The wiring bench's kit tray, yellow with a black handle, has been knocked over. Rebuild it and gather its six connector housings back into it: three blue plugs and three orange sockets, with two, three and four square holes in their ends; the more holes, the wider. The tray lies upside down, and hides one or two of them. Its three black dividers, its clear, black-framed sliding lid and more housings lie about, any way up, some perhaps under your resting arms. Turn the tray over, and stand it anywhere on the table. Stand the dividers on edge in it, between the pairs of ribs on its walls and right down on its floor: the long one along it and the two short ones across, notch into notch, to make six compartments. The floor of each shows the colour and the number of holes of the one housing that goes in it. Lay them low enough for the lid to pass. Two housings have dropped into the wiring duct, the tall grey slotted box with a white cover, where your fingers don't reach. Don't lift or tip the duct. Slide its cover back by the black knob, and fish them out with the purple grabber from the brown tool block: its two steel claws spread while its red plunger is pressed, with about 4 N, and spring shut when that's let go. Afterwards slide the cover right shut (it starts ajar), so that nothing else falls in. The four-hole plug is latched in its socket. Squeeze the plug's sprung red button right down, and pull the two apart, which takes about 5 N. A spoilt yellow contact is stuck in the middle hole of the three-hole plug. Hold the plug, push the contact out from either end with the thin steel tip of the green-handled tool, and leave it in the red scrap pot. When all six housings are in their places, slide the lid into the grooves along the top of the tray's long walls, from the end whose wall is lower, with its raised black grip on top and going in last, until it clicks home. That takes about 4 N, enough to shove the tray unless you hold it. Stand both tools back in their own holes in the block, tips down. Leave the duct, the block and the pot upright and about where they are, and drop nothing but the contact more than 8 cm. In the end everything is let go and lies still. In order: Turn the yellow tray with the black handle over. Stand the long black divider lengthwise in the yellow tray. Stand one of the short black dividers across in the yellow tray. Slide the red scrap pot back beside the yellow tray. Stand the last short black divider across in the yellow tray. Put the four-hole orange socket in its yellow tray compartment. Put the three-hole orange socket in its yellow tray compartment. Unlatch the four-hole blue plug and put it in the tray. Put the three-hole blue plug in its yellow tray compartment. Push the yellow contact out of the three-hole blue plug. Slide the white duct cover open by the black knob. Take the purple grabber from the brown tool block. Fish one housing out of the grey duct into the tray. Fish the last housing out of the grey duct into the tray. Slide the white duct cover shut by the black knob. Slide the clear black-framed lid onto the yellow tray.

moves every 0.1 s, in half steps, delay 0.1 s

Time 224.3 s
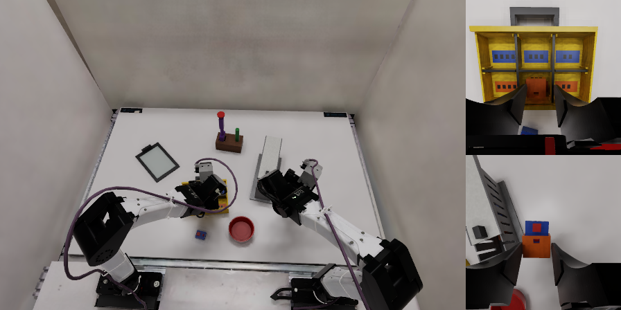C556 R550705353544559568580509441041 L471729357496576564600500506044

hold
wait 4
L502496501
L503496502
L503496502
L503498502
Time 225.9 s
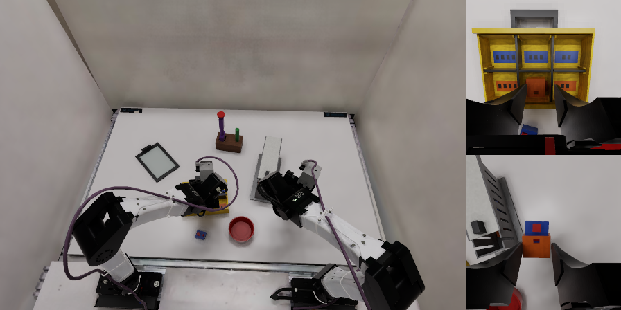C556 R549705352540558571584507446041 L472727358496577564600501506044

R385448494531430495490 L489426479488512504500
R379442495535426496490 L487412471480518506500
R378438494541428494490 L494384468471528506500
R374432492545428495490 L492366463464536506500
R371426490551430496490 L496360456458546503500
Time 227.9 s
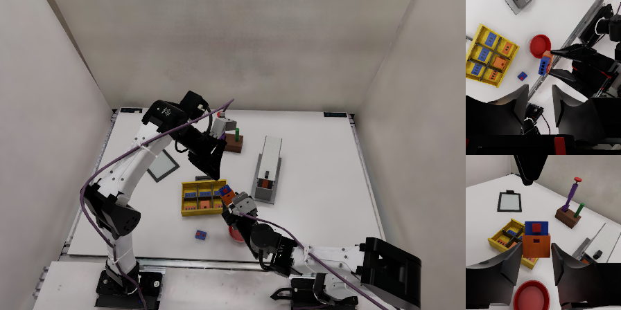C556 R495687341451498587586484548041 L485672351559581492552455427038

R492492498 L520524479486526473500
R496494500 L518508485493516477500
R497496501 L517490491498512480500
L513492489497508482500
L511494490495508485500
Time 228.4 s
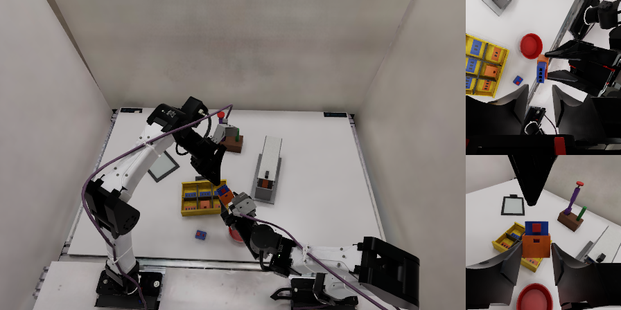C556 R494686340449496586586486550041 L487676349564575481540448425038

L509494489495508485500
L507492488496506488500
L505494491496504491500
L504494493497502493500
L502490497
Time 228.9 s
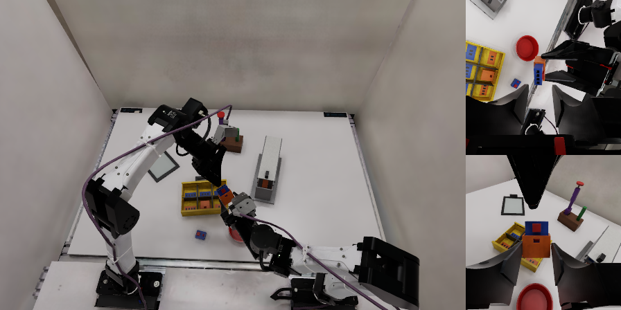C556 R494686340449496586586486550041 L488677348567571478535444425038

L499492497
L497494498
L497496498
L497496498
L497496498
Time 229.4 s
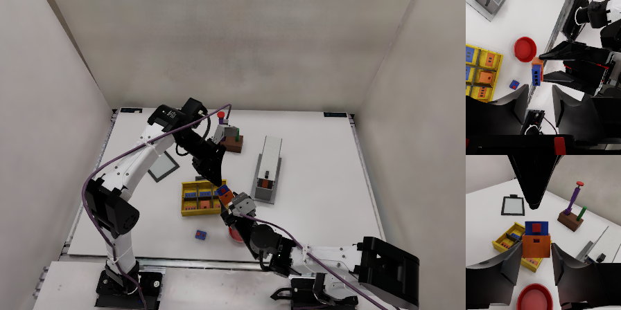C556 R494685340449495586586486550041 L488676348568570477534443425038

hold
hold
hold
hold
L511512497499500497500
L519520495499502495500
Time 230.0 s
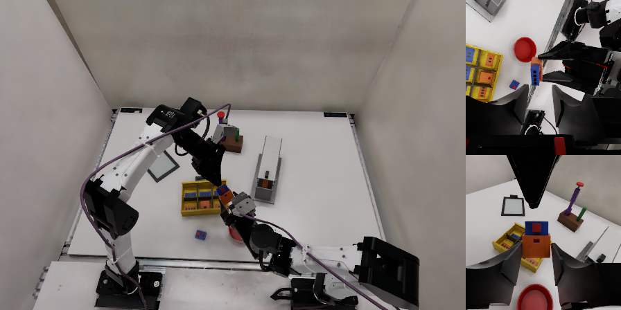C556 R494685340449495586586486550041 L488675348568570477533443425038

L521520496499502495500
L525516497501500494500
L524512496501500494500
L523512488
L524508487
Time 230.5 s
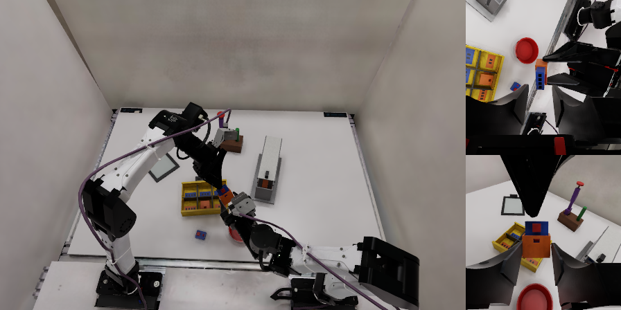C556 R494685340449496586586486550041 L489680348569569478533443425038

L523508486
L521508485499500497500
L521510485497500498500
L519504488
L516502493
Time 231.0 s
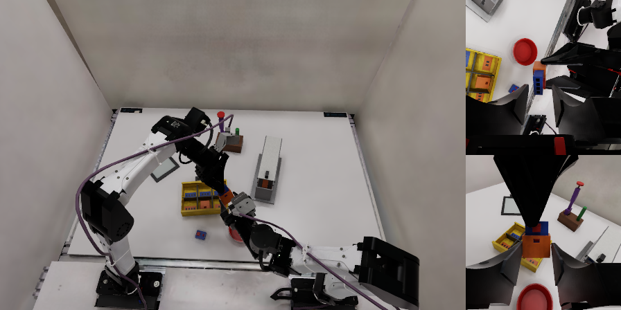C556 R494685340449496586586486550041 L490682346569569477533442425038

L513500494
L513500494
L511500493
L511498493
L510498495
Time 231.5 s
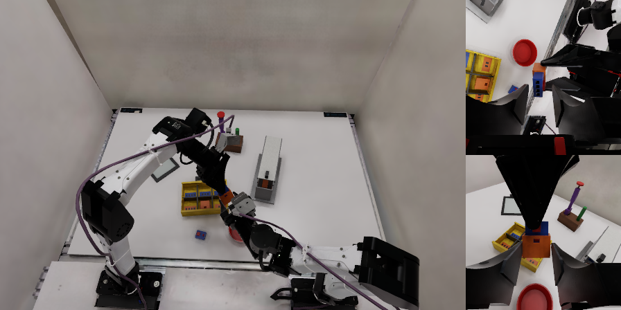C556 R494685340449496586586486550041 L491683346569569477533442425038

L508498495
L504500498
hold
hold
hold
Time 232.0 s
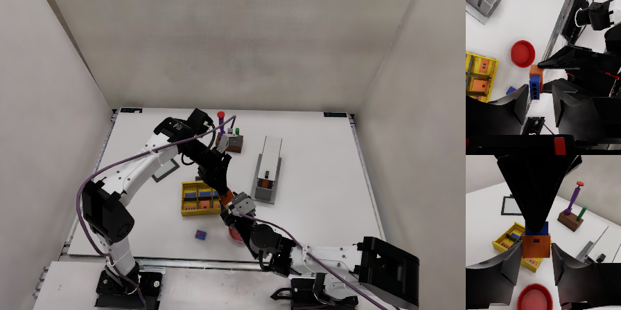C556 R494685340449496586586486550041 L492682345569568477532441426038

L500500500500500500462
L500500500500500500462
L500502500500500500476
L499502502502500501487
L499502502502500501487
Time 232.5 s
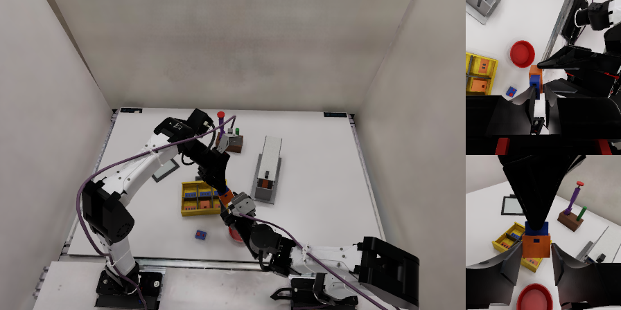C556 R494686340449496586586486550041 L492682345570568476532441426014

L499500502502500501487
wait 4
R503508499499500497490 L497496505
R505516499499500495490 L492490509
R508526498496502491490 L493486512503498499490
R509534496496502488490 L491480515
R512542496495502485490 L492478516507500497490
R512550496492502481490 L491474518507500497490
R515552495494502480490 L492478516505500496490
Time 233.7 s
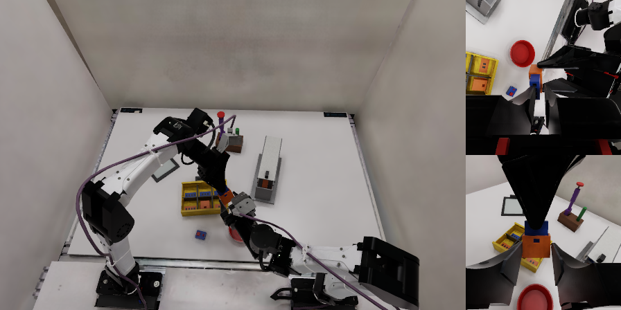C556 R494685340449495586586486550041 L492682345569568477532442425014

R515558495492502479490 L494476517505498496490
R516562493491500476490 L495478516
R516564493491500476490 L496478514
R517568491491500476490 L495476516505500496490
R517566491491500476490 L494480517
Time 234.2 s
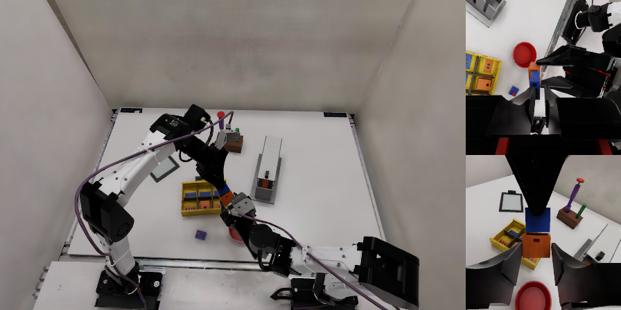C556 R494688340450499587585483549041 L492679347571568480532444424014

R517558491494500480490 L492486516502500497490
R514548492494500482490 L493490515
R514542492495500485490 L494494513
R513540494497500486490 L497496510
R513536494496500488490 L497496510
